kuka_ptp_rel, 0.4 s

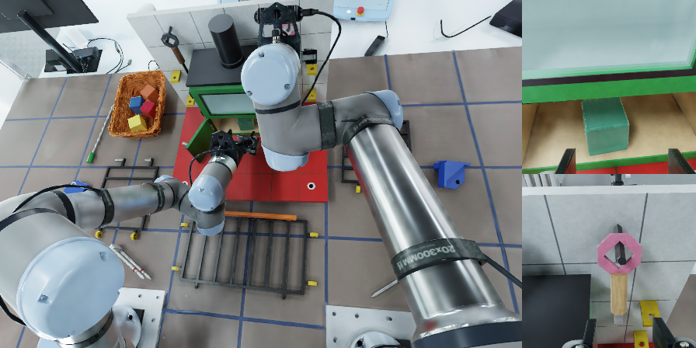R joints 102 -82 99 -158 -100 7, 669 -140 394, 77 -1 -64, 0 -100 1, 46. L joints -116 -124 -117 29 106 -9, 606 21 142, 85 -9 -52, -10 -99 0, 73. Camera 160 -198 895, 37 18 -91, 7 -98 -16

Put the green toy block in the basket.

R: GRIP(45.8)
L: PTP_REL {A1 0.60, A2 -6.48, A3 7.94, A4 -2.05, A5 3.52, A6 -2.22}
L: GRIP(62.2)
